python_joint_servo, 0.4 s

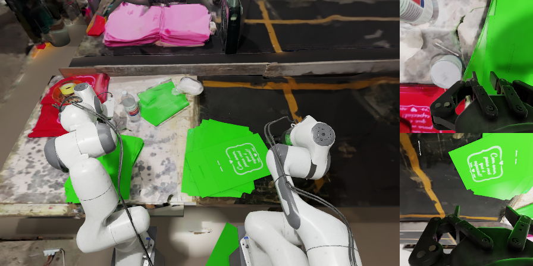R joints -5 -64 -7 -161 -4 127 -8, 349 -363 391, 49 -1 -87, 2 100 0, 88. L joints 20 30 3 -101 -2 132 -75, 615 557 116, 1 1 -100, -99 -12 -1, 32. Camera -176 6 1214, 57 -2 -82, -1 -100 1
right.servo_j([-0.079, -1.111, -0.119, -2.810, -0.063, 2.222, -0.137])
right.gripper.move(0.088)
left.servo_j([0.343, 0.516, 0.045, -1.763, -0.028, 2.312, -1.305])
left.gripper.move(0.032)

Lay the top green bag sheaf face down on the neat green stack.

left.servo_j([0.342, 0.403, 0.049, -1.747, -0.022, 2.164, -1.308])
